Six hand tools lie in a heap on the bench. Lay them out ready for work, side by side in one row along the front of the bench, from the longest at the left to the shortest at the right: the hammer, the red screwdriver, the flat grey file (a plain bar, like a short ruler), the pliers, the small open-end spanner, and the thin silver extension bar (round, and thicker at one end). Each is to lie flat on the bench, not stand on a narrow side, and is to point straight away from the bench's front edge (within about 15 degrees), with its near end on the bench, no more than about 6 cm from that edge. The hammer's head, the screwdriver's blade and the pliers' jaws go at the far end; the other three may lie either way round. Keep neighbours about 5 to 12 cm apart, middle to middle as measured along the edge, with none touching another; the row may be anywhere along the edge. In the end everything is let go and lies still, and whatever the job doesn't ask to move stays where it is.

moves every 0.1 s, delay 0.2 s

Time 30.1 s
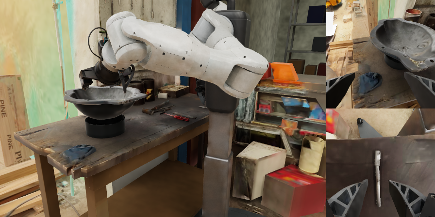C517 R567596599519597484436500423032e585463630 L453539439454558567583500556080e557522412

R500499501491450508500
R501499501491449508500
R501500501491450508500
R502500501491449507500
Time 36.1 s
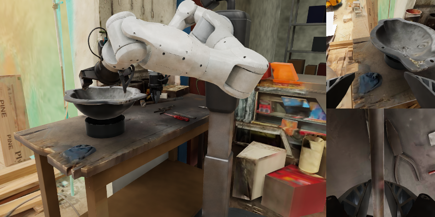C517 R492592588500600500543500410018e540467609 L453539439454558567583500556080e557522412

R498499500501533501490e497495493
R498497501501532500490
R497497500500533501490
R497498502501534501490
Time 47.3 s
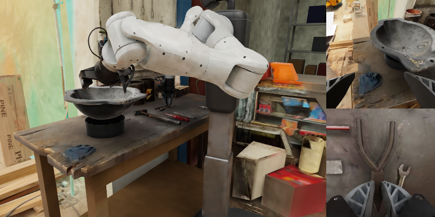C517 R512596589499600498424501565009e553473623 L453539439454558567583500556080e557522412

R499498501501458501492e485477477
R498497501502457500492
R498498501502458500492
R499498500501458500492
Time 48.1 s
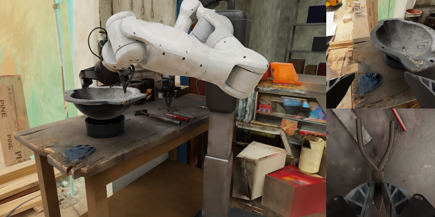C517 R511595589500600500403500475009e544462611 L453539439454558567583500556080e557522412

hold
R505501498500495500492e498498496
R517505493501484500492e494494489
R533508487500473500492e490489480
R550507480497466498492e488486473
R561503479496467494492e489485470
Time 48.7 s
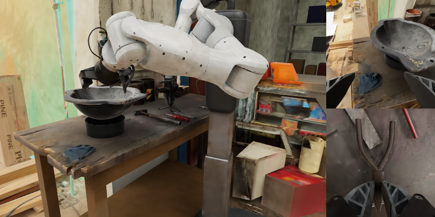C517 R514596588499600501406499465009e544461609 L453539439454558567583500556080e557522412

R559498482495473493492e491488473
R541497489496483495492e495492481
R517498497499494497492e498496491
R503499500
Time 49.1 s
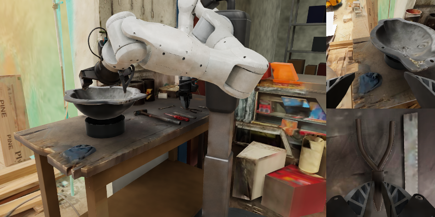C517 R536598580505600494431499427009e540456599 L453539439454558567583500556080e557522412

hold
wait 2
R500504500
R500508500
R501511499
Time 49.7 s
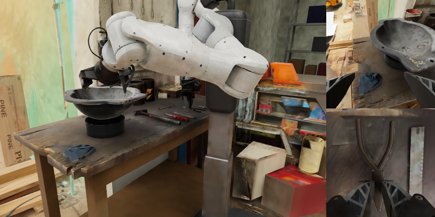C517 R540597579508599493435500424009e539455596 L453539439454558567583500556080e557522412

R501511499
R501507499
R501505499
R500505500
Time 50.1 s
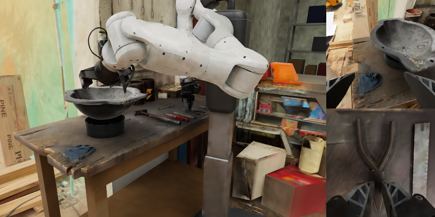C517 R540601579508599494435500424009e537459597 L453539439454558567583500556080e557522412

R500503500500500500524
R500502500500500500524
R500501500500500500518
hold
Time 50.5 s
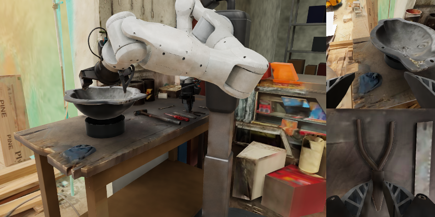C517 R540602579508599493435501424021e536460597 L453539439454558567583500556080e557522412

hold
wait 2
R500497499
R500494500
R500491500
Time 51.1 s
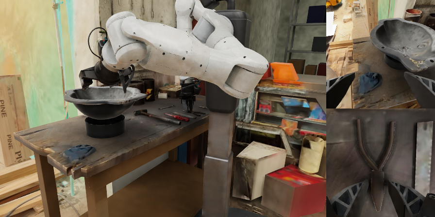C517 R540602579508599494435501424030e536460597 L453539439454558567583500556080e557522412

R500491500
R500490500
R500489499
R499489500
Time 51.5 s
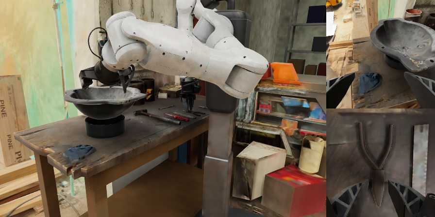C517 R540599579509599494435501424030e538457596 L453539439454558567583500556080e557522412

R499489500
R499493500498479502500
R499497499496459503500
R501499501497454503500
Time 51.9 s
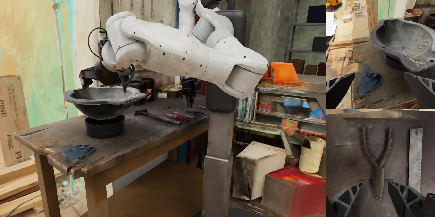C517 R540595579508599493441500420030e540453595 L453539439454558567583500556080e557522412

R501499502497454503500
R501499502499474501500
R501500502500494500500
hold
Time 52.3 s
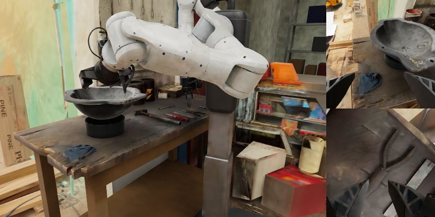C517 R540595579508599493498493400030e538452588 L453539439454558567583500556080e557522412

hold
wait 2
R496500499500499500500e500500500
R488502498498494500500e499502501
R479503498497487500500e497505503
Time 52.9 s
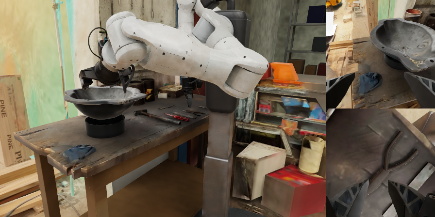C517 R540595579508599493502493400030e537452587 L453539439454558567583500556080e557522412

R470504501497483499500e496508505
R464504506498480498500e495510506
R460503513500479498500e494512507
R459502520503480498500e494512507
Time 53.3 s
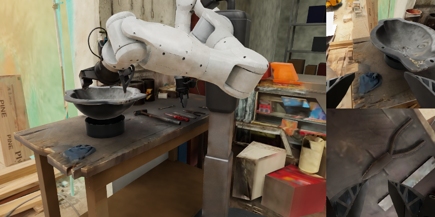C517 R531596579512599492522489403030e536454589 L453539439454558567583500556080e557522412

R459499526506482498500e494512506
R461497530507484498500e495512506
R465496529508488499500e496510505
R473496524507492500500e497508504
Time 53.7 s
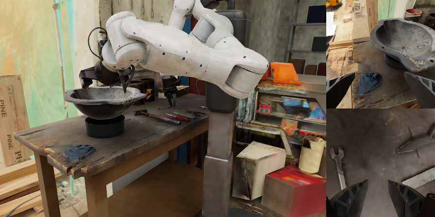C517 R514595589517599502550493414030e534458591 L453539439454558567583500556080e557522412

R485497514504496500500e498505503
R494499505e499502502
R499500500
hold
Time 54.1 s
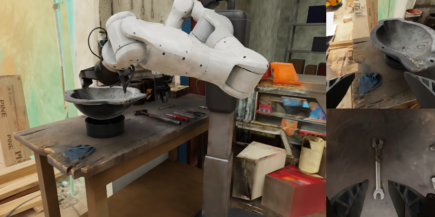C517 R505594598516598512558500419030e533461592 L453539439454558567583500556080e557522412

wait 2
R502505500500500499495
R503510501500500499495
R504513501
R503514502
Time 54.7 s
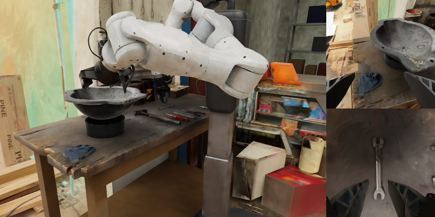C517 R505595598517598512558500419029e532462593 L453539439454558567583500556080e557522412

R503514502
R503513502
R502508501
R501505501
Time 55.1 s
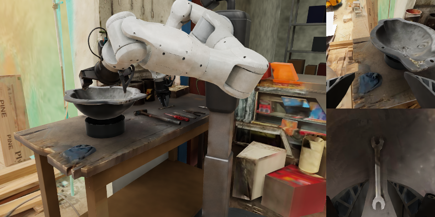C517 R506600598517598512558500419028e531466593 L453539439454558567583500556080e557522412

R500505501
R500503501
hold
R500501501500500501473
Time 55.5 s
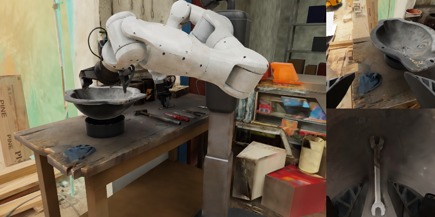C517 R507602599518598512558499419028e530468594 L453539439454558567583500556080e557522412

R500501501500500501473
R501501499500500500487
R502501499500500500490
R502501499500500500490
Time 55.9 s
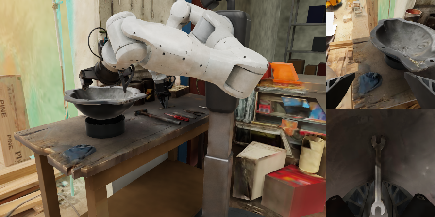C517 R506602599517598512558500419012e530468594 L453539439454558567583500556080e557522412

R502501499500500499490
R502496499
R502492499
R500489500
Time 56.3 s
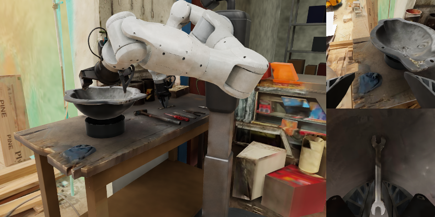C517 R506602599517598512558500419012e530467594 L453539439454558567583500556080e557522412

R499488500
R498486500497500506490
R498485500493500511490
R499484502492501512490
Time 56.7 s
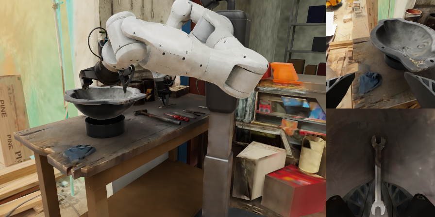C517 R507599599518598512558500419012e531465594 L453539439454558567583500556080e557522412

R498484502492501511490
R499490502496521507490
R499495502499542503490
R500498500500547500490
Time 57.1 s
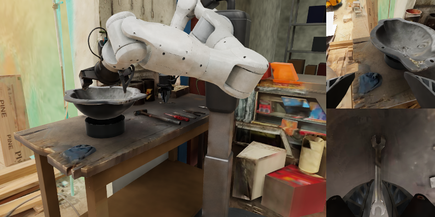C517 R506593598501600501553500415012e540458601 L453539439454558567583500556080e557522412

R501499500500546500490
R501500499500525500490
R501501499500505500490
hold
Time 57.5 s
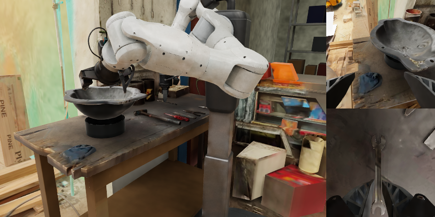C517 R506592599500600500495500400012e543458605 L453539439454558567583500556080e557522412

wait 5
R510502502499504499490e505500506
R535507504498514498490e517501519
R567511503496526495490e531503533
R590511491494533491490e543507541
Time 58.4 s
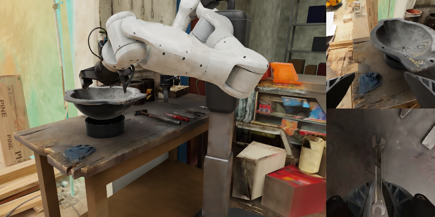C517 R510594599500600500486500401012e545458608 L453539439454558567583500556080e557522412

R595507476494534489490e548511541
R582501466493529488490e544513533
R553497471494518492490e531510521
R519498487497507497490e514504509
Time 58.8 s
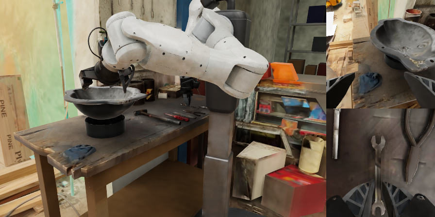C517 R545598594512599492444500417012e559461621 L453539439454558567583500556080e557522412

R503499497
hold
hold
hold
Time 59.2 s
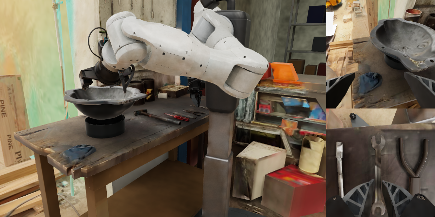C517 R554597589516598486435500424012e566463626 L453539439454558567583500556080e557522412

R500504500
R500508500
R500510500
R500510500
R500509500
R501507499
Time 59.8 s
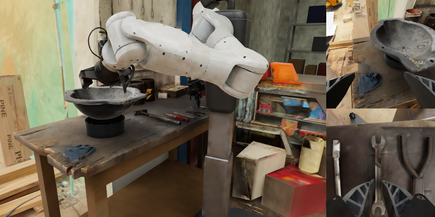C517 R554600589516598486435500424012e564466626 L453539439454558567583500556080e557522412

R500503499500500501514
R500501500500500501513
R500500500500500500510
hold
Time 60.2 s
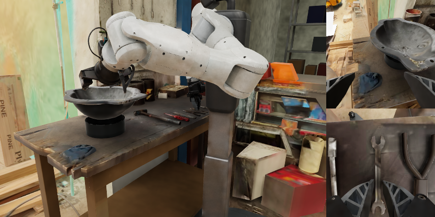C517 R554602589516598486435500424017e563468627 L453539439454558567583500556080e557522412

hold
hold
R500495500
R500489500
R500485501
